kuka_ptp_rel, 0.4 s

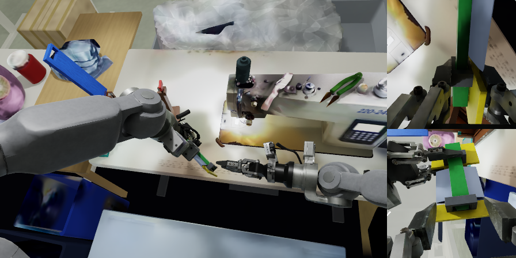R joints -149 -38 76 109 144 -6 -35, 391 52 155, 16 98 -15, 15 -17 -97, 58. L joints 103 58 -60 -110 -33 -2 40, 452 150 142, 16 -17 -97, -69 69 -23, 25. Camera 154 -2 870, 44 18 -88, 8 -98 -16

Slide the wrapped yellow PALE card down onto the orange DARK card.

R: PTP_REL {A1 0.79, A2 1.42, A3 -0.49, A4 -0.26, A5 -0.68, A6 -1.51, A7 -0.69}
R: GRIP(58.5)
L: GRIP(0.0)
